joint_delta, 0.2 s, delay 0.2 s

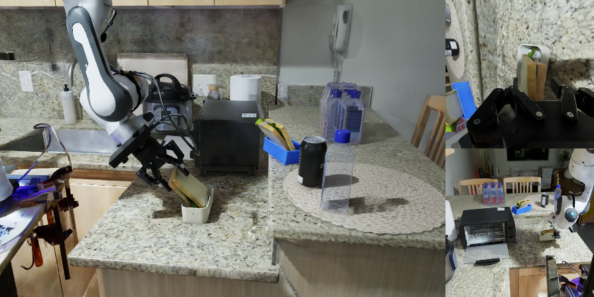R joints 13 20 -8 -142 -154 155 79, 503 16 95, 67 -18 -72, -72 10 -69, 62. Camera 516 -901 512, 12 94 -33, 99 -12 0

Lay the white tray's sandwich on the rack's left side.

R500501500501505499493501
